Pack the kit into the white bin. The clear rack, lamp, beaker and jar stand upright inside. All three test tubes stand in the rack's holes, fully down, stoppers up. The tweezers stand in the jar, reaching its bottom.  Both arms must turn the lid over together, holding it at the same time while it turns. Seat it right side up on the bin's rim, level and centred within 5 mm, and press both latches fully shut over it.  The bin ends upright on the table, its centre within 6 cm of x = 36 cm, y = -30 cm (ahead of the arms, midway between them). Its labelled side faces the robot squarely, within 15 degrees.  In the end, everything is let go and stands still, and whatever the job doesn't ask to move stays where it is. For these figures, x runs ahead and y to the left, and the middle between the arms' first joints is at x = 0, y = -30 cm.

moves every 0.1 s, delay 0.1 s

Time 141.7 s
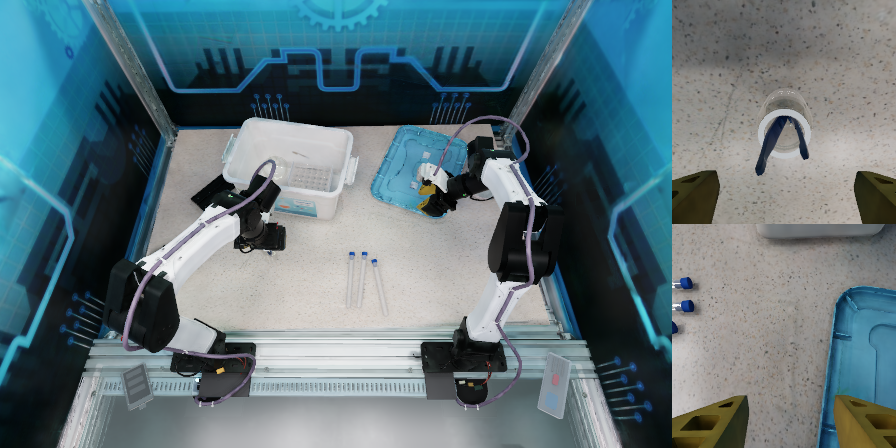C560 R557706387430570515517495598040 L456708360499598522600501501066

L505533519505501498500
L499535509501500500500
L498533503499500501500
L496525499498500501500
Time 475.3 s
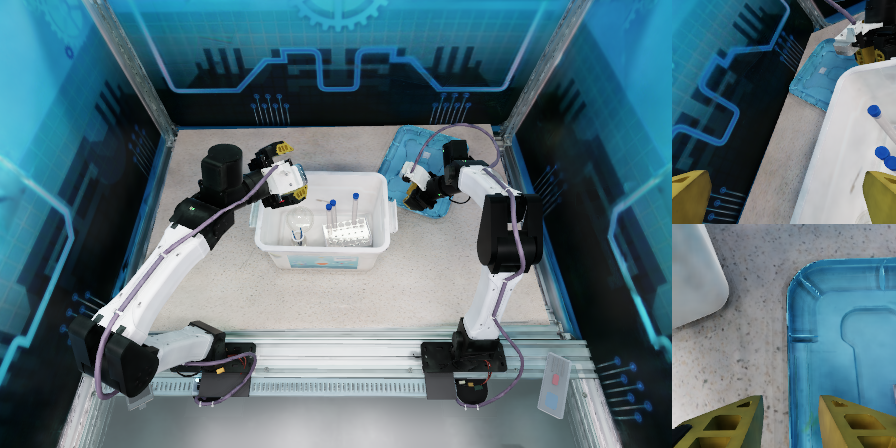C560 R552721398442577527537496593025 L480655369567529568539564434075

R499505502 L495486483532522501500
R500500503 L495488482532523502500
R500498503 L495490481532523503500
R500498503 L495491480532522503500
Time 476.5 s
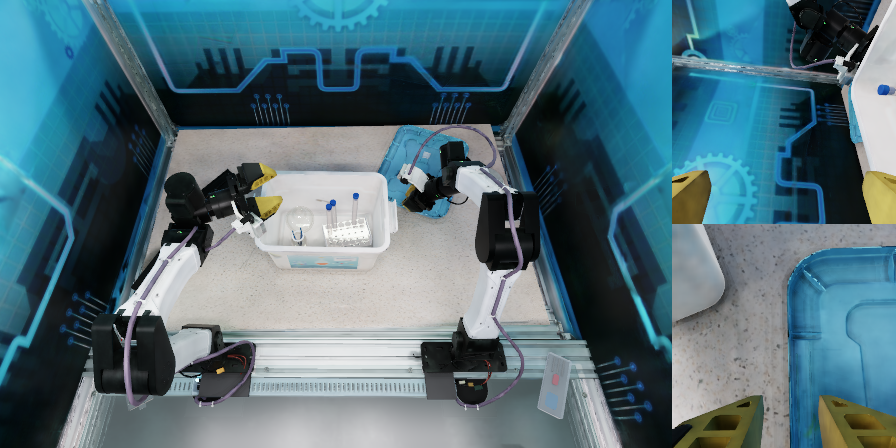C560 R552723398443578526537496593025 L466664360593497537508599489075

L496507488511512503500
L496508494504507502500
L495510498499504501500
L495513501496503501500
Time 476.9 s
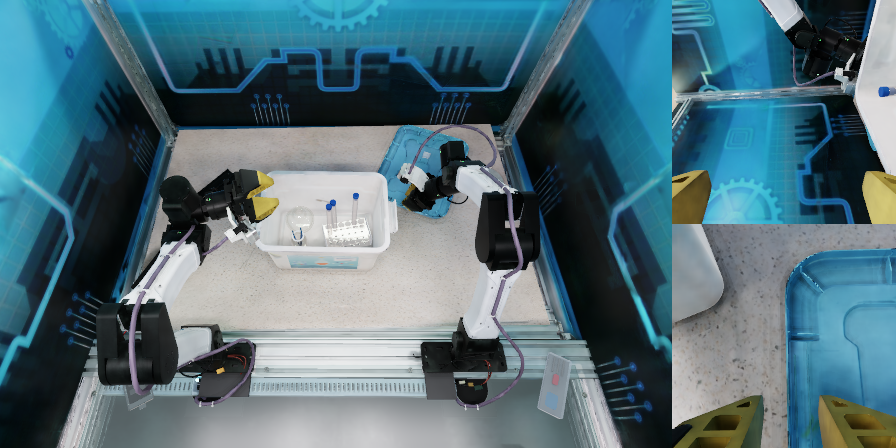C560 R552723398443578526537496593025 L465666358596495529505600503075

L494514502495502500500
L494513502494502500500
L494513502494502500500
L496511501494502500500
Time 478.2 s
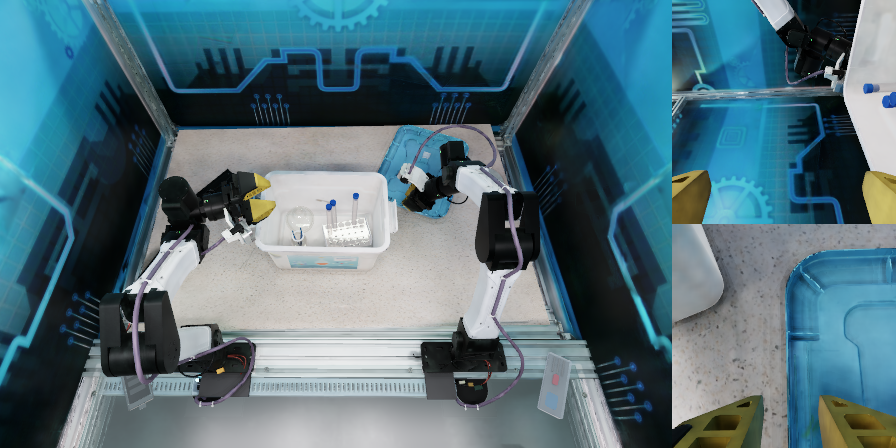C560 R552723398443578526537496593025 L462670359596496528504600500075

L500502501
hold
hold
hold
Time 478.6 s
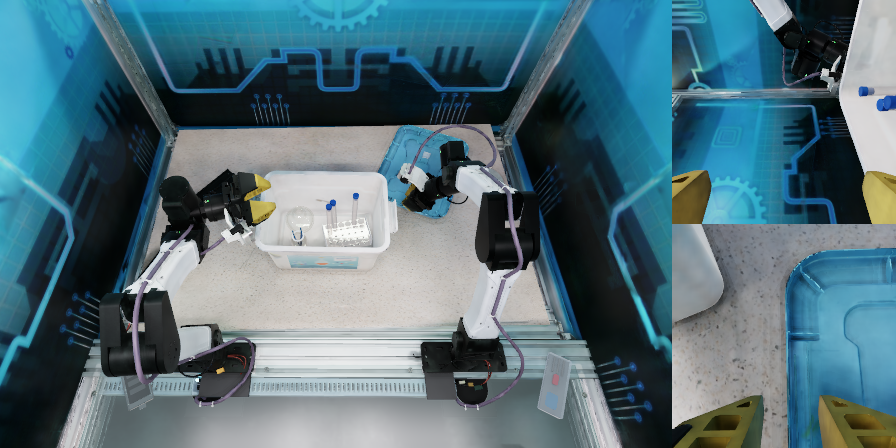C560 R552723398443578526537496593025 L462670359596497527504600497075

hold
R500504504503499500500
R501509508507498500500
R502516507506498500500
R502523503504498500500
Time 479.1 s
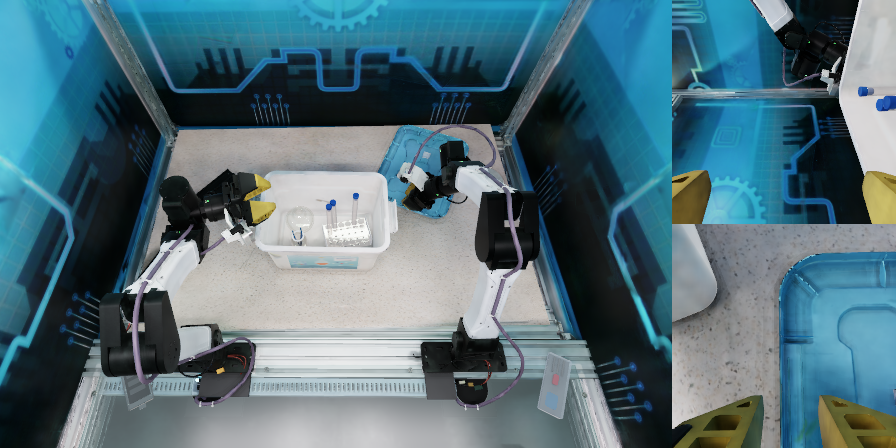C560 R551723400443577528537493593025 L462671359596497527504600497075

R502528495500499500500
R502529491498499500500
R502524490498499500500
R502519490497499500500
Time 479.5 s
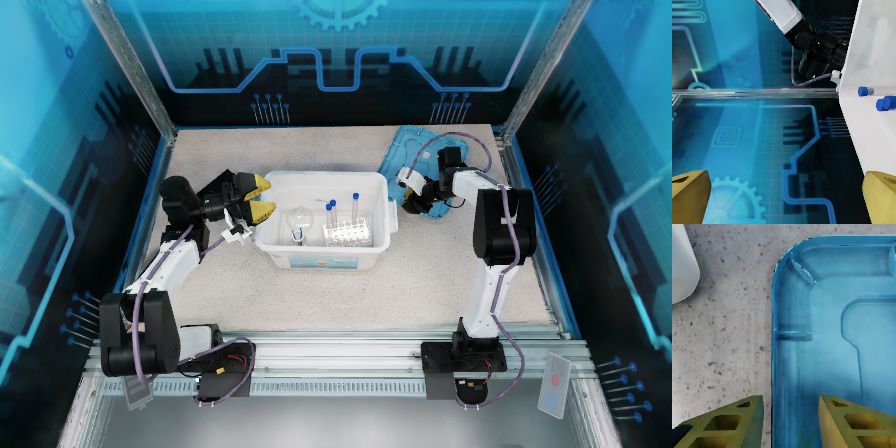C560 R551730401443577528537493593025 L462671359596497527504600497075

R502514490
R502512490
R502510490
R502509491
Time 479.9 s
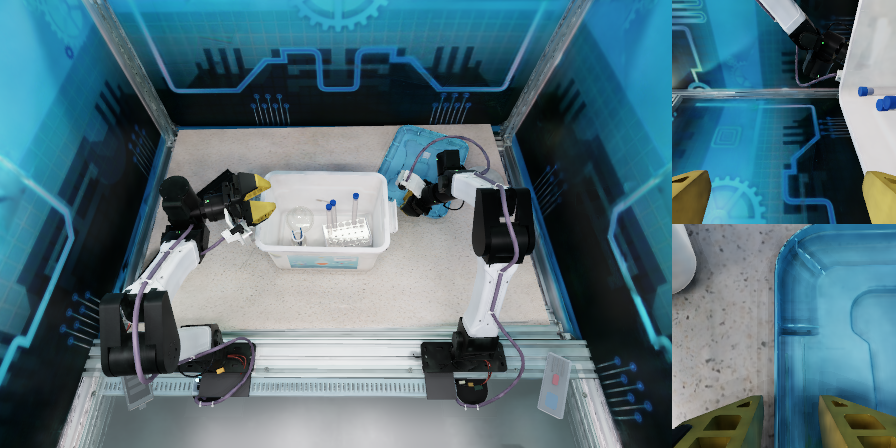C560 R551732400443577527537494593025 L462671359596497527504600497075

R502508491
R502508492
R502508492498499500476
R502506493498499500476
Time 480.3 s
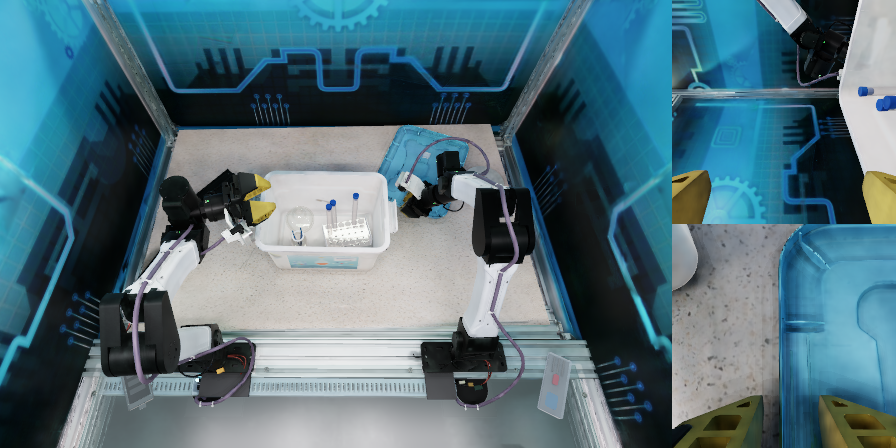C560 R551733399443578527537495593017 L462671359596497527504600497075

R501503496499499501491
R501503496
R501503496
R501503497
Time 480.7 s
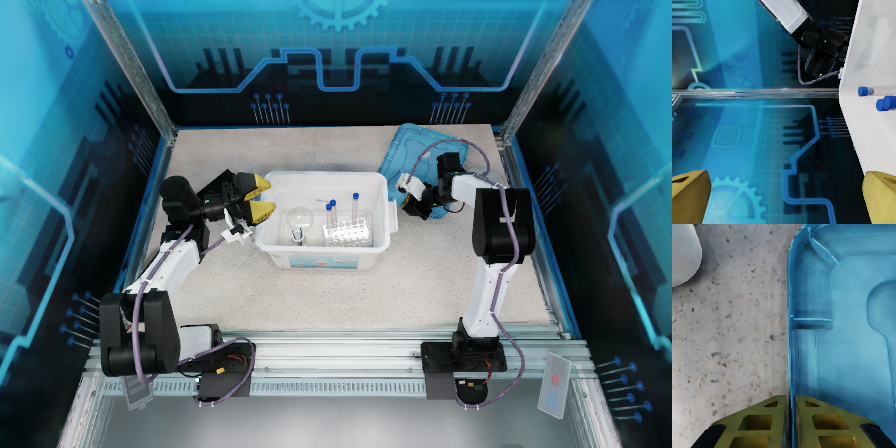C560 R552733399442577526536495593002 L462671359596497527504600497075

R501503496
R501503496
R500502495497500499499
R500500494497500499499
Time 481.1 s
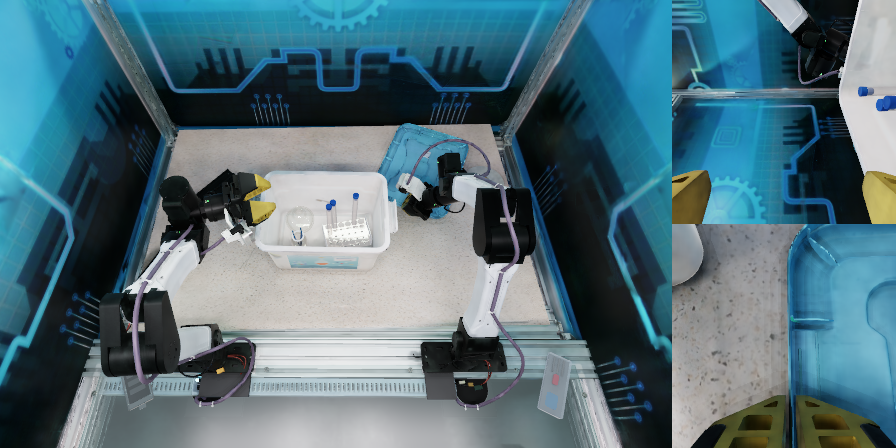C560 R552733399442577527536495593002 L462671359596497527504600497075

R501497494496500499499
R502493494496499499499
R505489495496499499499
R507484497495500499499
R508478501496501500499
R508474504497501500499
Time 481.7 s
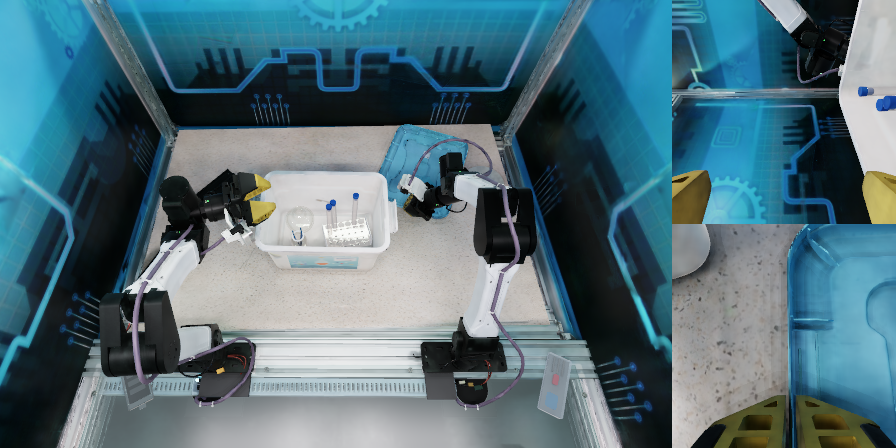C560 R553733398442578524534496594002 L462671359596497527504600497075

R507471508
R506469510500502500499
R503468512
R501469514504502500499
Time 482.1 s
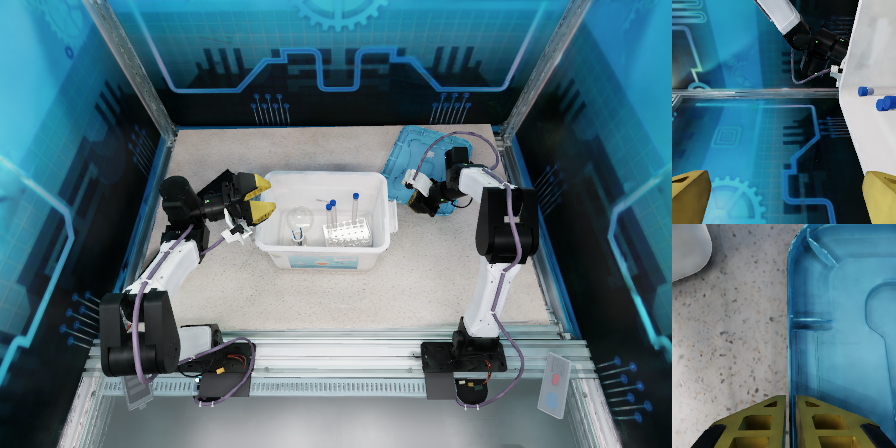C560 R556729398442579522535499594002 L462671359596497527504600497075

R500472514505501500499
R500475513505501500499
R500476512505501500499
R500477512505501500499
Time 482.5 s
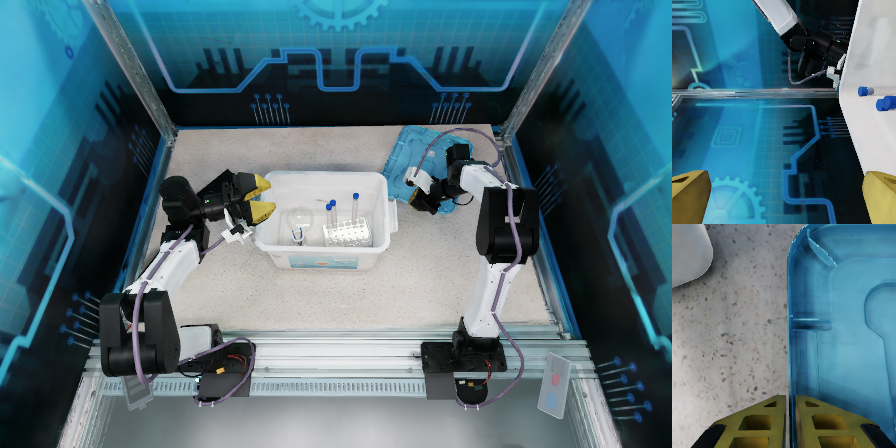C560 R556727399442579522535500594002 L462671359596497527504600497075

R500477512505501500499
R500477512505501500499
R500479511505501500499
R500484509505501500499
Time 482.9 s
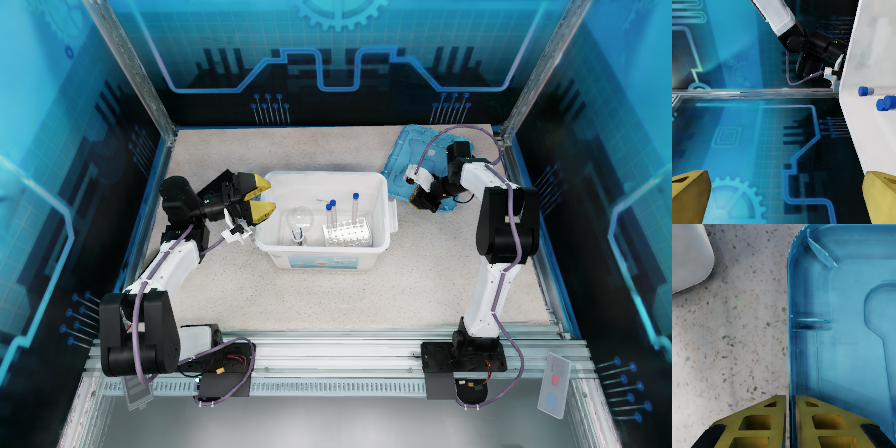C560 R556725399442579522535500594002 L462671359596497527504600497075

R500487507504501500499
R500489505504501500499
R500489505504500500499
R500491504503500500499
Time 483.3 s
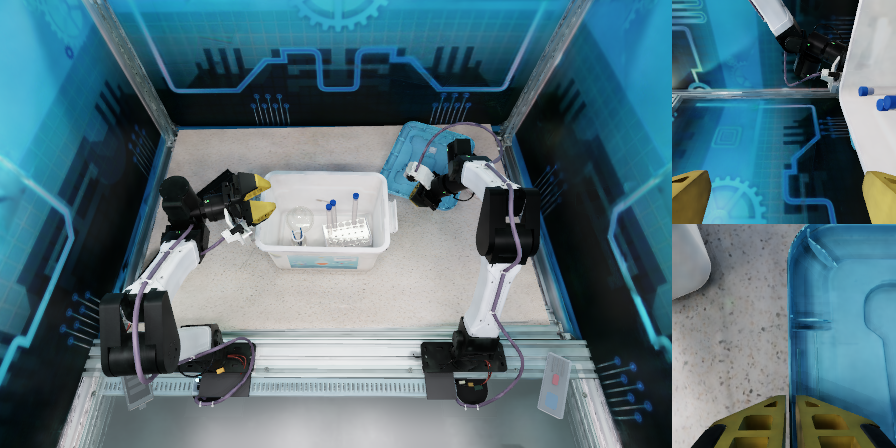C560 R556724400442578523536499593002 L462671359596497527504600497075

R500495503
hold
hold
hold
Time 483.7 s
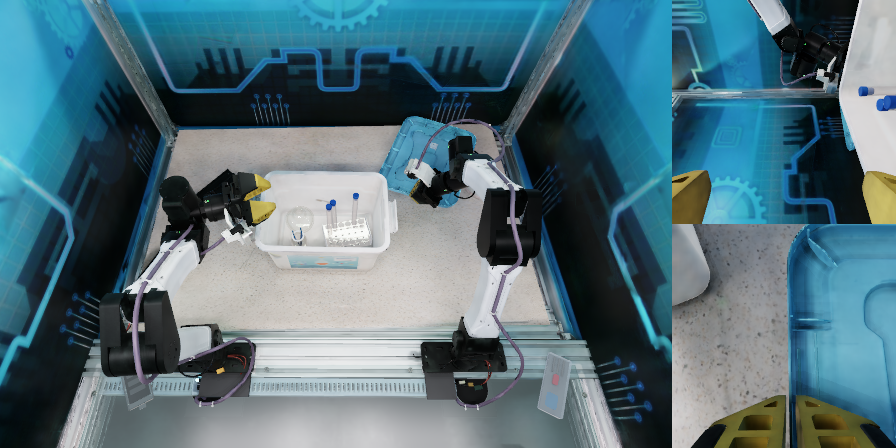C560 R556721401442578525536497593002 L462671359596497527504600497075

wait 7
R500493495498500500499
R500485491496500500499
R501476490497500501499
R502467491
R503464492
R503465492500501501499
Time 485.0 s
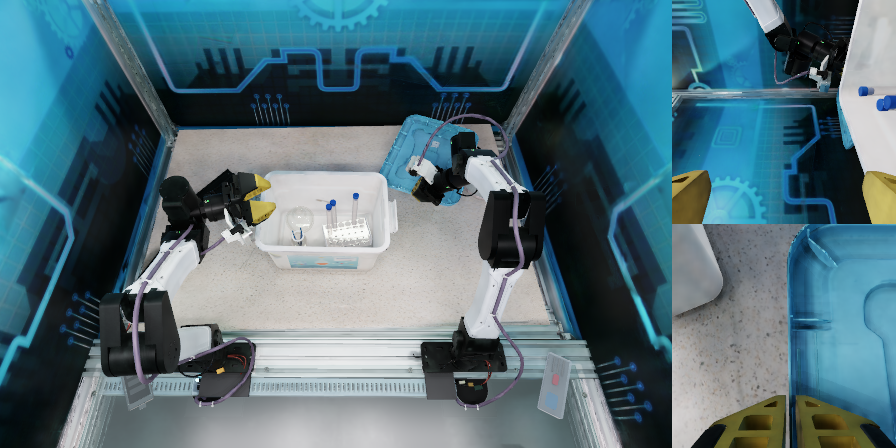C560 R557715400442578524536498593002 L462671359596497527504600497075

R503468488498500502499
R503471484497500503499
R504463480496500504499
R504455475496500505499
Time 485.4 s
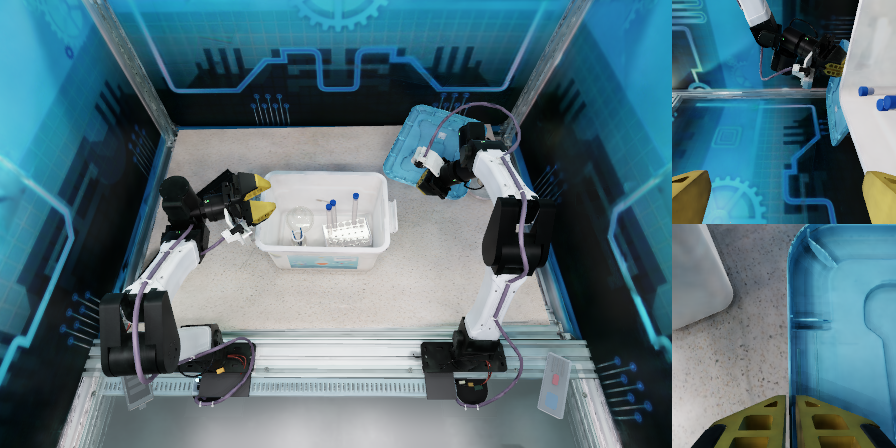C560 R558706398443578526538497592002 L462671359596497527504600497075

R503441471498500505499
R503432467499499506499
R499429464500499506499
R496431462500499506499
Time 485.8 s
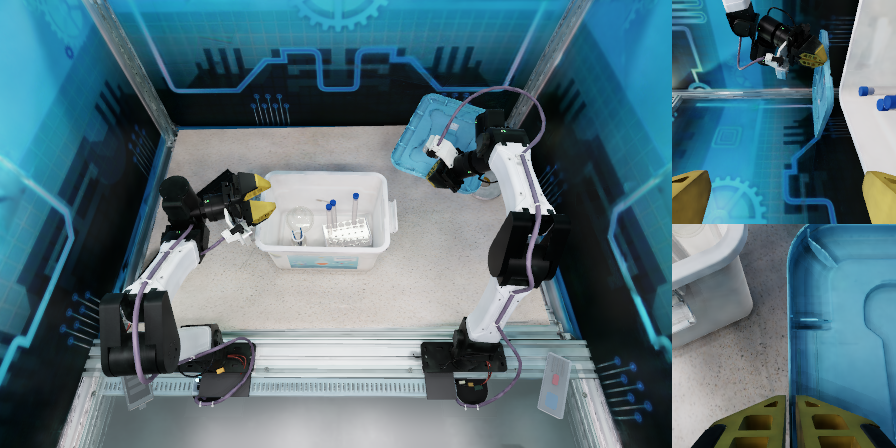C560 R561688393441576529541496591002 L462670359596497527504600497075

R486438458500498505499
R479444457499497505499
R468452456499496505499
R458458456498495504499
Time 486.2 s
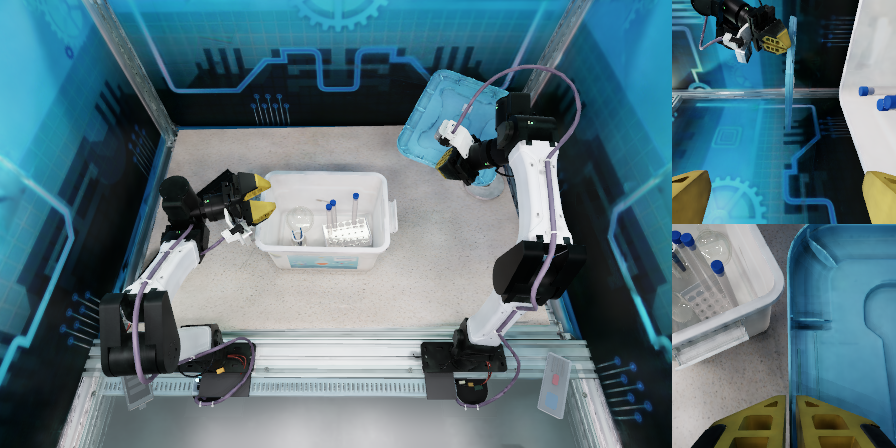C560 R560666383440572535541490591002 L462670359596497527504600497075

R454469458497494504499
R458476463497495503499
R466482469496497502499
R467485473498498502499
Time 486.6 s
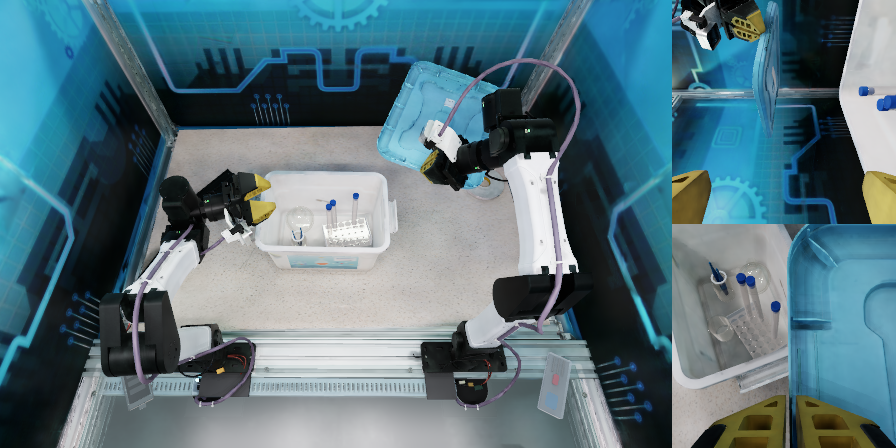C560 R547655371435569532534490593002 L462670359596497527504600497075

R467486475500498501499
R467486477502498501499
R466489480504497501499
R465494484505497501499
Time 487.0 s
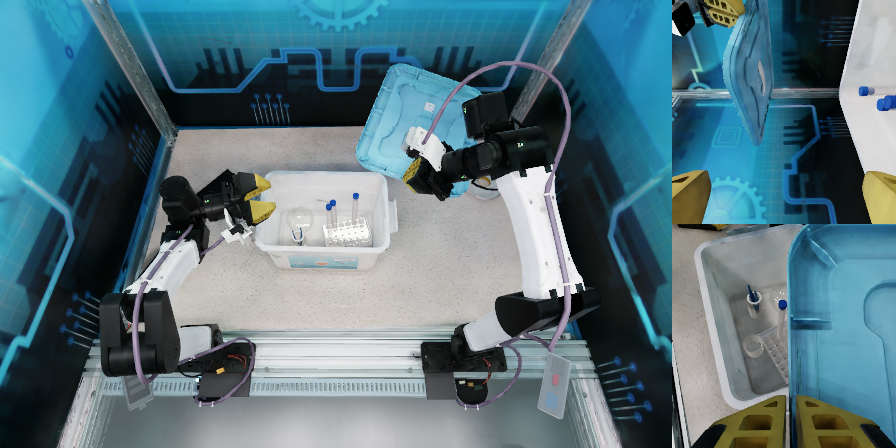C560 R535648360431567528529490595002 L462670359596497527504600497075

R463499487505496501499
R473503495504498500499
R473506496503499501499
R471510494503499501499
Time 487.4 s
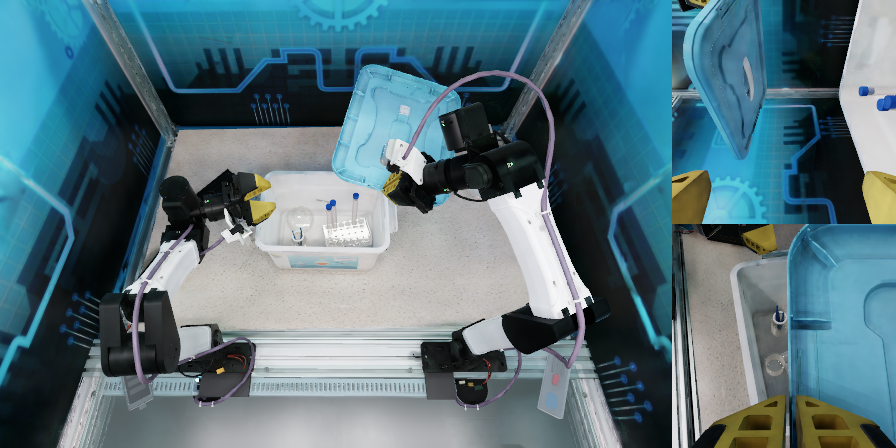C560 R525646352427564525522488597002 L462670359596497527504600497075

R465512486503496501499
R470508490504497501499
R473510491504498501499
R474515489503498500499
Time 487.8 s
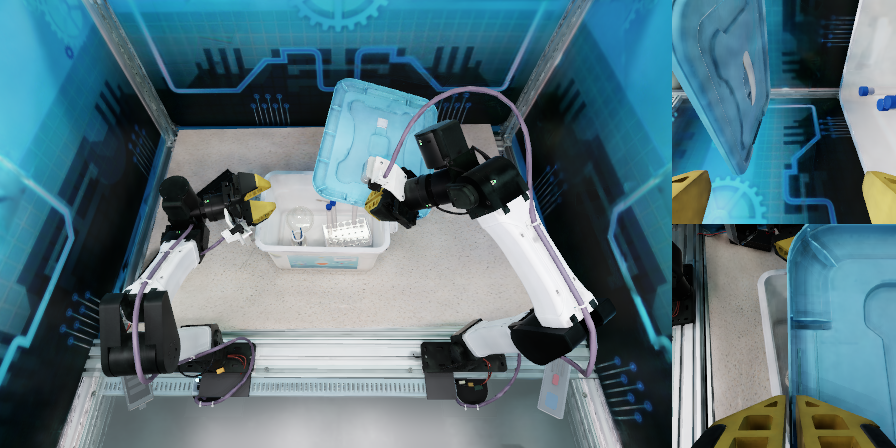C560 R516648344425563519515489598002 L462670359596497527504600497075

R472520483501496500499
R478515490502497500499
R482515493502498499499
R485516492502497498499
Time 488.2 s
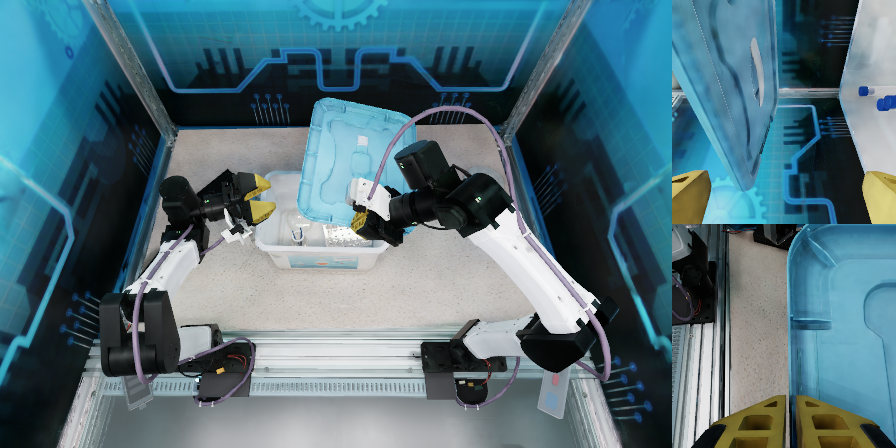C560 R510653336424564512507491599002 L462670359596497527504600497075

R484517491502497498499
R485516492
R485514496503500500499
R485512498503501500499
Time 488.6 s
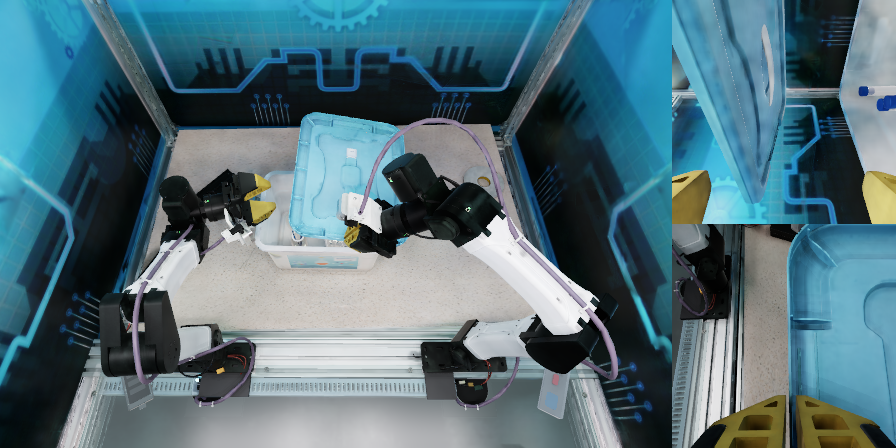C560 R507657331425565506502493600002 L462670359596497527504600497075

R484511498503501501499
R484511499503501501499
R486510502503502501499
R489509503503501500499
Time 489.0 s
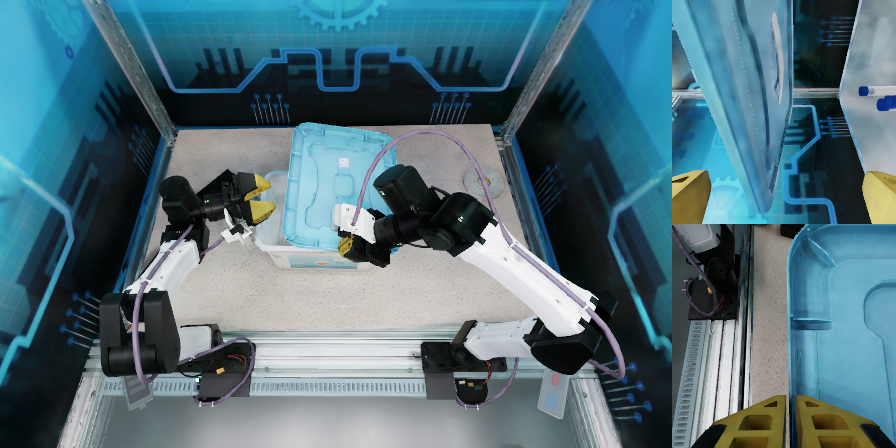C560 R504660327424565504500494600002 L462670359596497527504600497075

R491508503504501499499
R492509501504500499499
R493511500503500498499
R493512500502500498499
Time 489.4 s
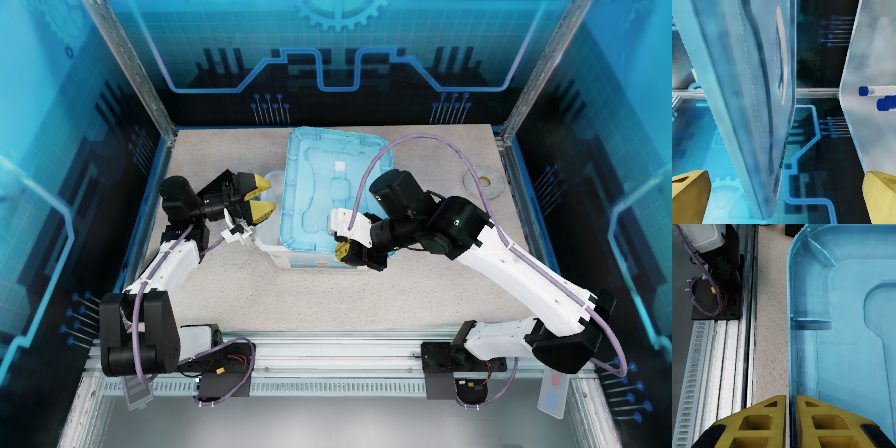C560 R503661326425566503498494600002 L462670359596497527504600497075

R493511501503500498499
R494510502503500499499
R495509504503501499499
R495507506503501499499
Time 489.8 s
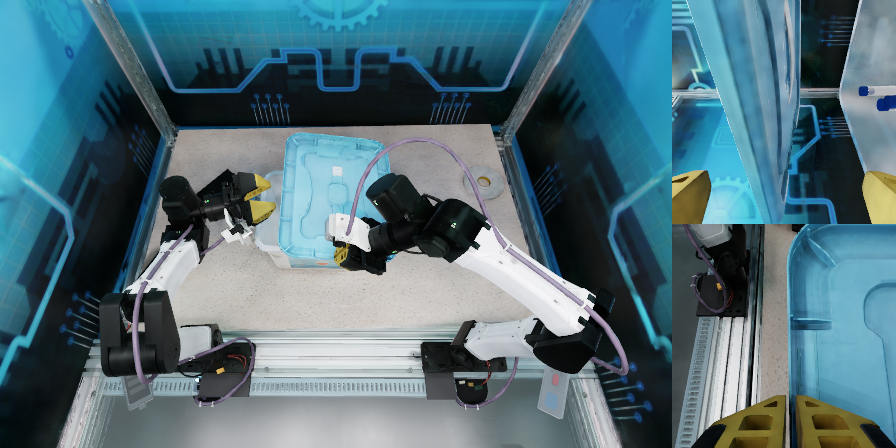C560 R502662324425566501496495600002 L462670359596497527504600497075

R494505506504501500499
R494505506504501500499
R494505506504501500499
R495505505503501500499
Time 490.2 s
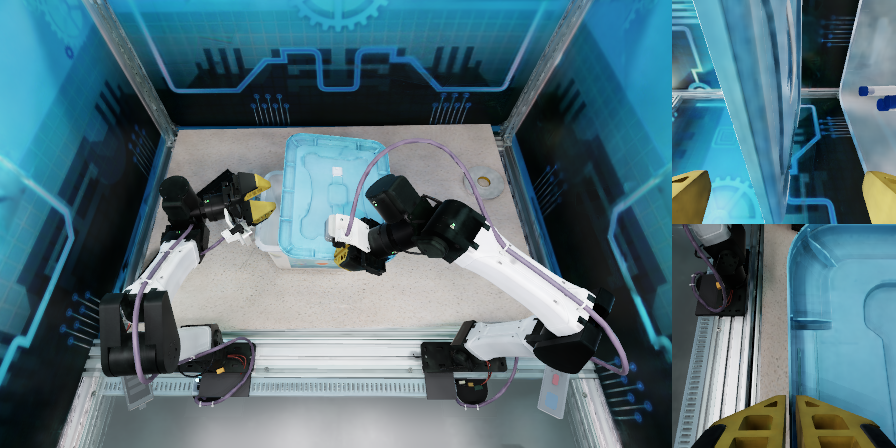C560 R502663324425566501496494600002 L462670359596497527504600497075

R497503504
R498502503
R499501502
R499502501
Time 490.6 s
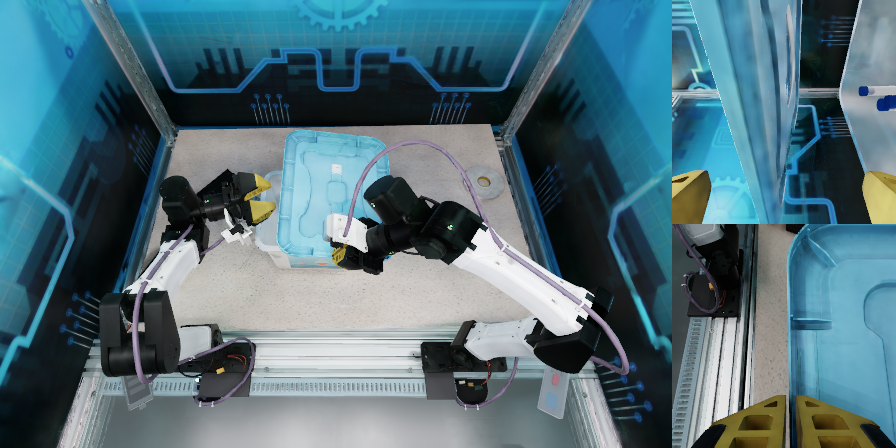C560 R501664325425566504497492600002 L462670359596497527504600497075

R500502500
R500502499
R500502499
R500502500
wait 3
L500494500499501500500
L500489499498501500500
L509486500499505500500
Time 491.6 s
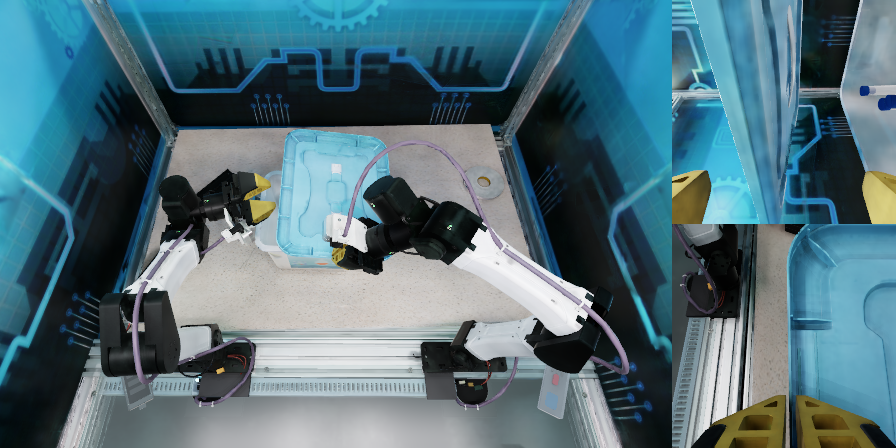C560 R501664325425566504497492600002 L462669359596496527504600498075

L518488499499510500500
L525494499498513500500
L527501500497514500500
L521505499496512500500
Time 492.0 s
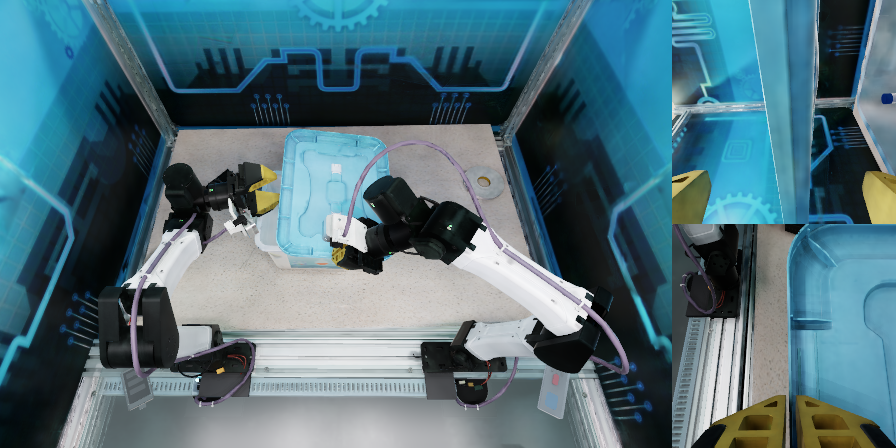C560 R501664325425566504497492600002 L467665361598496520504600501075

L517503498497510500500
L514501498498509500500
L513500498498508500500
L512501498497508500500
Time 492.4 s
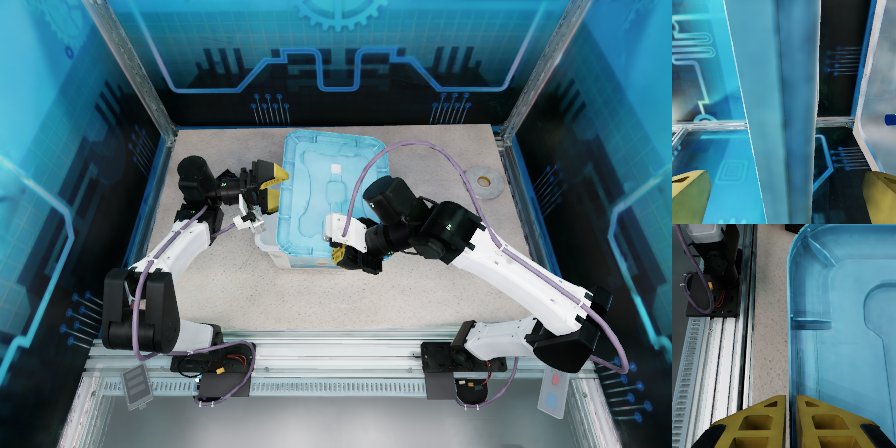C560 R501664325425566504497492600002 L472665361599496511504600500075

L508502497497506500500
L508502498496505500500
L508502498496505500500
L509502499496505500500
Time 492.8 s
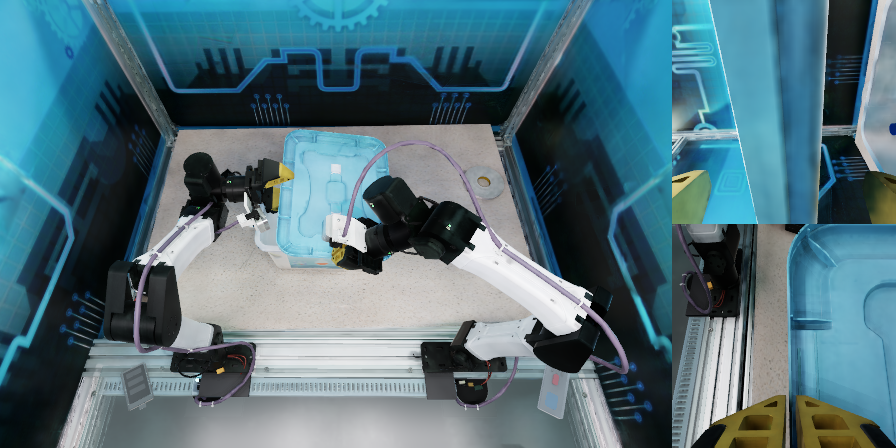C560 R501664325425566504497492600002 L475665362600496506504600500075

L507503499496505501500
L505503499496504501500
L503503499496503501500
L503506499495502501500
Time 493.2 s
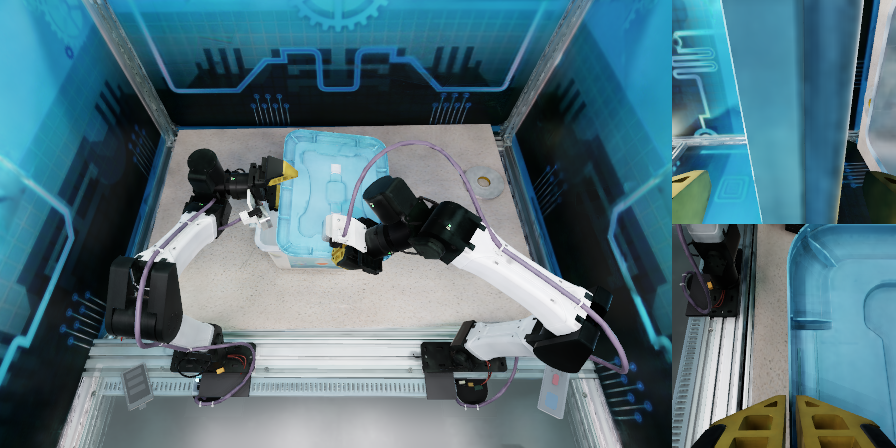C560 R501664325425566504497492600002 L476664362600496504504600501075

L502508499495502501494
L502507498495502500494
L502507499495502500488
L502506499496502500488
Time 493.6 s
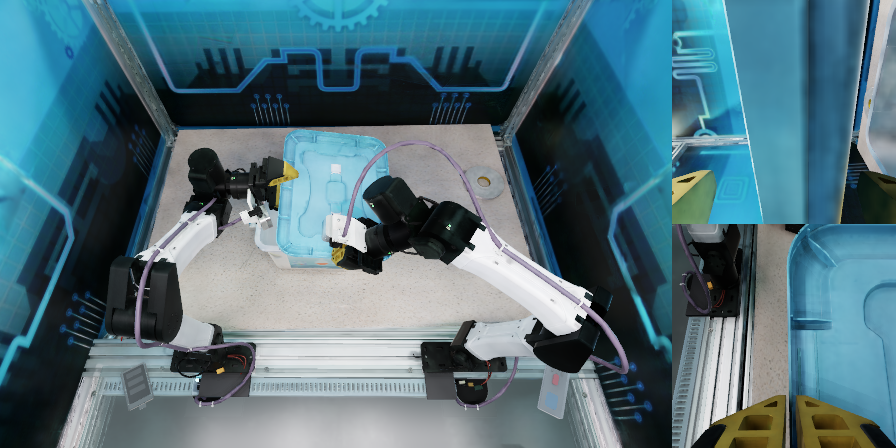C560 R501664325425566504497492600002 L476664362600496504504600500067

L501506498496502501488
L500504497497501500488
L500503498497501500488
L500502498498501500488
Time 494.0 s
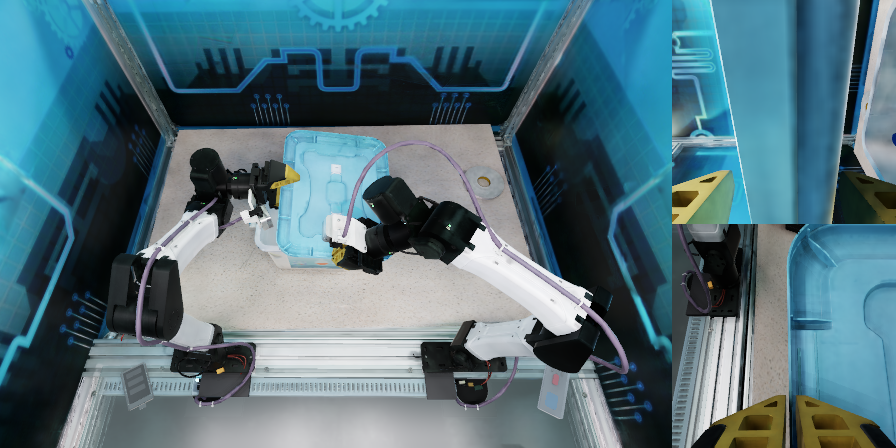C560 R501664325425567503497492600002 L477665362600496503504600498048

L500503499499500500488
L500503499499500500488
L500503500499500500488
L500503500500500500488
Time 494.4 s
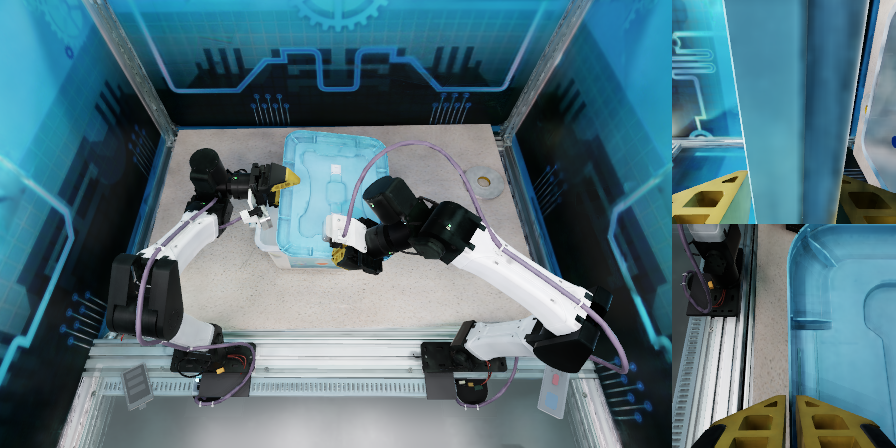C560 R501664325425566503497492600002 L477665362600496502504600497030

L500501500500500500488
L500499500501500500488
L500498500502500500490
L500498500502500500494
